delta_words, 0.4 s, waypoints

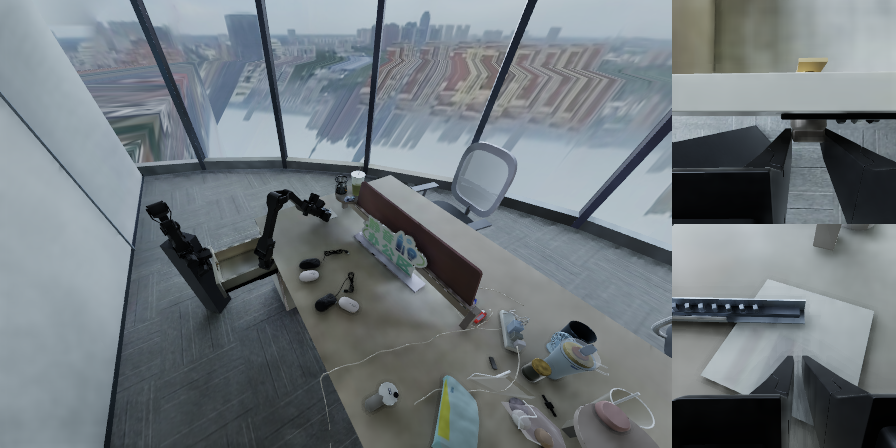R -82 974 1214, 47 68 55, 77 -1 -64, 6. L -783 1133 889, 33 92 22, 51 3 -86, 18. Camera 991, 0 66 75, 100 0 0

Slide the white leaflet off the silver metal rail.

R left 20 down 2 near 11 tipaway 0 open 1 L close 5
